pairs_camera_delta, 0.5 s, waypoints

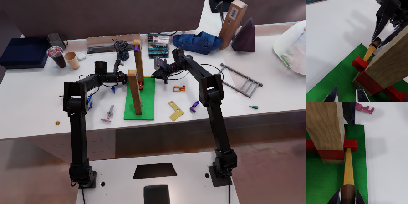R 6 -153 1048, -85 24 46, 2 -87 49, 14. L -123 -144 1048, 89 -9 44, 44 35 -82, 19. Camera 863, -2 -52 -85

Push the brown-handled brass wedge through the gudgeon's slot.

R: position x=-4 y=+2 z=-1 rotation rx=-0.4 ry=+0.3 rz=+0.5 grip=-14 | L: position x=+0 y=-1 z=+0 rotation rx=+0.1 ry=+0.0 rz=+0.0 grip=-1
